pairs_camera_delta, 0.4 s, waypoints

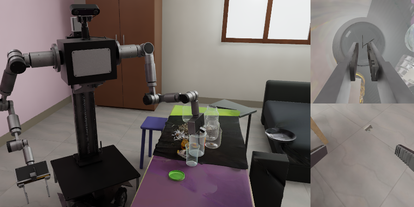R -582 470 1361, 40 82 -40, -86 19 -47, 92. L 258 245 1649, 12 95 28, -48 30 -82, 12. Base. Camera 860, 0 -94 -34

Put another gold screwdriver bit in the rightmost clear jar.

R: position x=+0 y=+0 z=+0 | L: position x=-8 y=-151 z=-38 rotation rx=-0.1 ry=-11.8 rz=-4.6 grip=-1 | base forward=+0 left=+0 turn_left=+0.0
